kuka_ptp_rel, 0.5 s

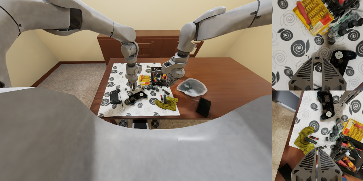R joints 36 -58 -131 -127 23 -39 62, 167 -211 124, 0 0 -100, 94 34 0, 4. L joints -18 15 125 -79 -132 61 19, 226 61 32, 0 0 -100, -70 -72 0, 33. Base. Head 0 51. Camera -238 25 560, 64 1 -77, 0 -100 -1

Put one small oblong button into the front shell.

R: GRIP(5.1)
L: PTP_REL {A1 0.63, A2 0.36, A3 0.02, A4 -0.57, A5 2.03, A6 -0.43, A7 -1.02}
L: GRIP(27.5)
